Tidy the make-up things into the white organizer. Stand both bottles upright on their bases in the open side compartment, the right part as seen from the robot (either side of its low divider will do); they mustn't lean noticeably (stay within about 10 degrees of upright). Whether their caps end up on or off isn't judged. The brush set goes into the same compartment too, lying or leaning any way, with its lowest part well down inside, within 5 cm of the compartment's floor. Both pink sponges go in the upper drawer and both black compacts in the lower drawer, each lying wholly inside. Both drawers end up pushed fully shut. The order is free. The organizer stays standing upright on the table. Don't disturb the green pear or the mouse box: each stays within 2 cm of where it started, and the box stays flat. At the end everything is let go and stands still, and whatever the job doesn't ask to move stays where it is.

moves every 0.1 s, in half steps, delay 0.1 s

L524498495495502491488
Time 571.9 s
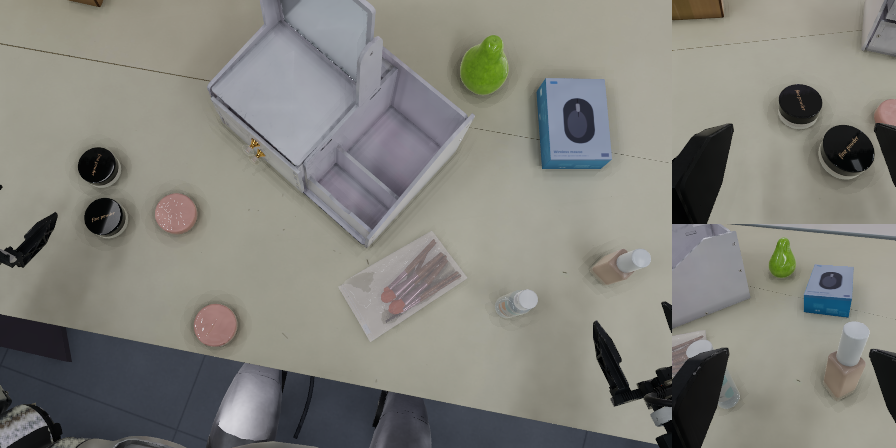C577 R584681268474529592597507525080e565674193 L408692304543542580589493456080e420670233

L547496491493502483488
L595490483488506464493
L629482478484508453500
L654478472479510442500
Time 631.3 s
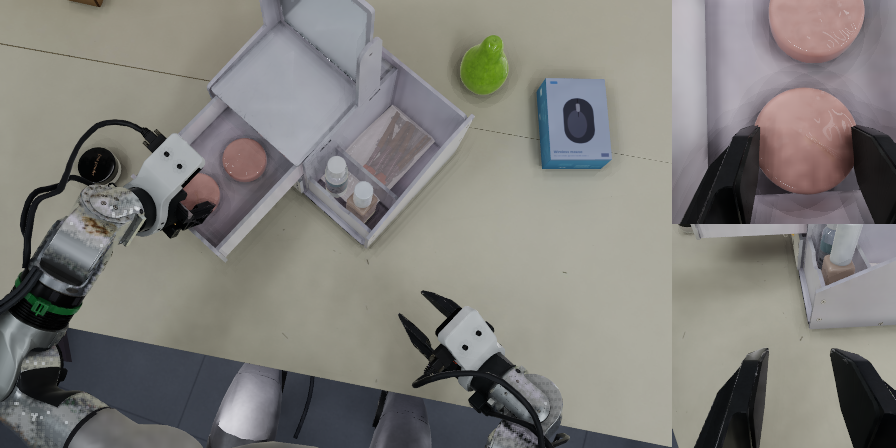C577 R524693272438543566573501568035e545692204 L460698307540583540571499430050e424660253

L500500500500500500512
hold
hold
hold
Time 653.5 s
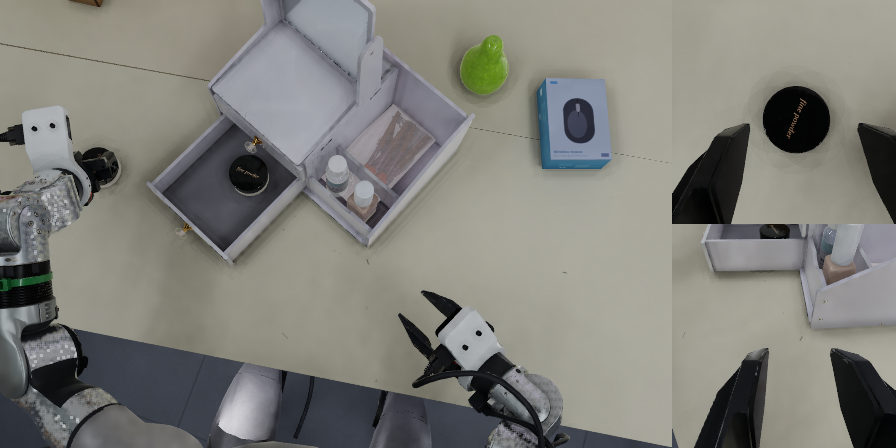C577 R524693272438543566573501568035e545692204 L421703320491582556599500516061e427665255

hold
L497522505498500501509
L496544514498500501509
L490560515499498502506
L491566513
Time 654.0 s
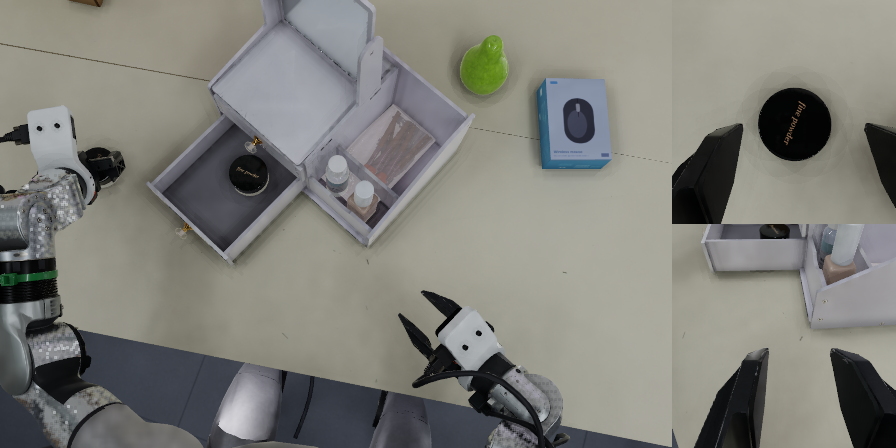C577 R524693272438543566573501568035e545692204 L421707321492583556599499516069e427666255

L492554509
L494540508
L495522504
L498512501
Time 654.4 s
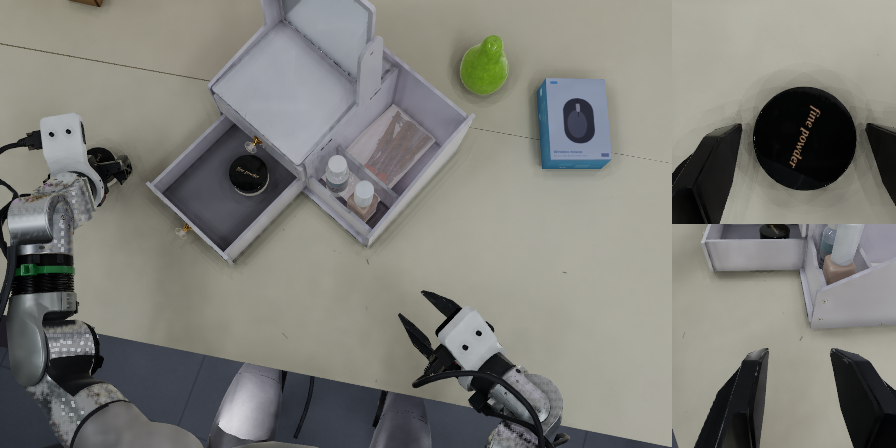C577 R524693272438543566573501568035e545692204 L420716322491583556599500517070e430668257

hold
hold
hold
hold
hold
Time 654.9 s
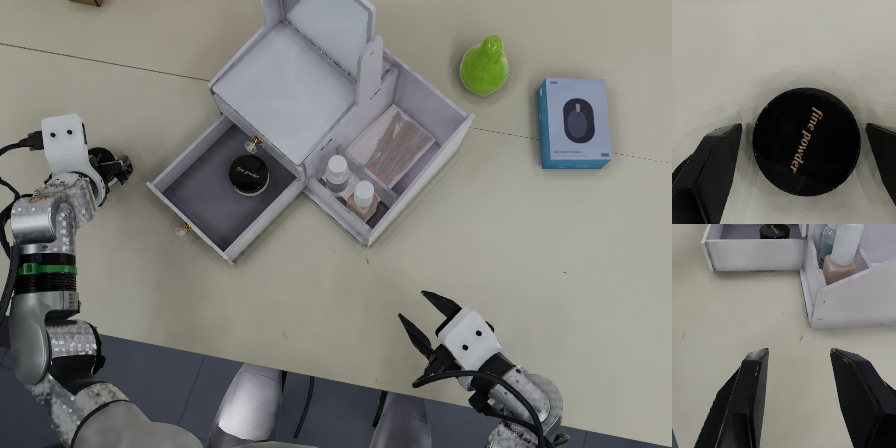C577 R524693272438543566573501568035e545692204 L420716323490582556599500517070e430669257

hold
hold
hold
hold
L500500500500500500460
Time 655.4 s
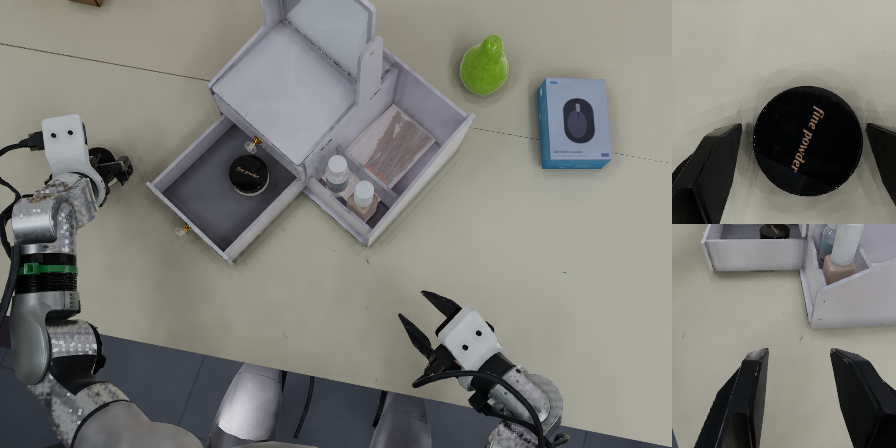C577 R524693272438543566573501568035e545692204 L420717323490583556599501517070e430669257

L501500502500500500460
L500500500500500500460
L500500500500500500460
L502500499500502500460
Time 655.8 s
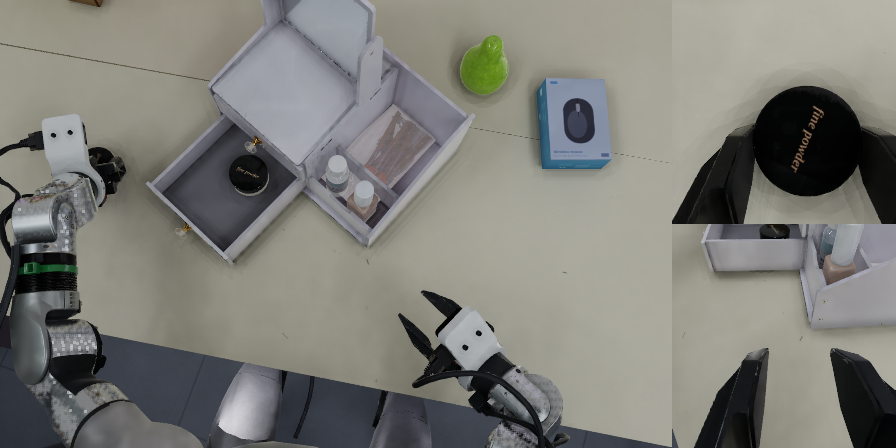C577 R524693272438543566573501568035e545692204 L420717323490583556599501517052e430669257

L502500499500502500460
hold
hold
L500464500
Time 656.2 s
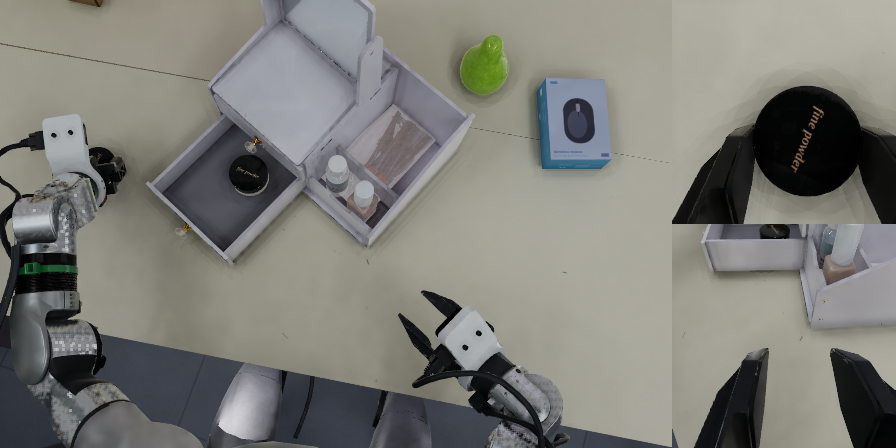C577 R524693272438543566573501568035e545692204 L420717323490582556599501516052e430668257

L501430498
L542402486502502487490
L589396476506506471490
L624416467513536471490
